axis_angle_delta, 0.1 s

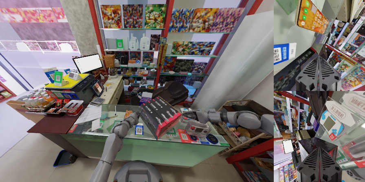R 500 -400 171, 57 53 -63, -54 -34 -77, 0. L 562 -3 96, 78 -40 -49, 61 30 73, 0. Base. Camera 63 23 743, 81 0 -58, 0 -100 1

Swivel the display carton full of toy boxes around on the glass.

right position: 0.6 0.2 0.2; rotation: -0.56 -0.45 -0.70 0.9
left position: -0.1 -0.2 -0.1; rotation: -0.36 0.30 0.88 0.8
base: 0.0 0.0 0.0
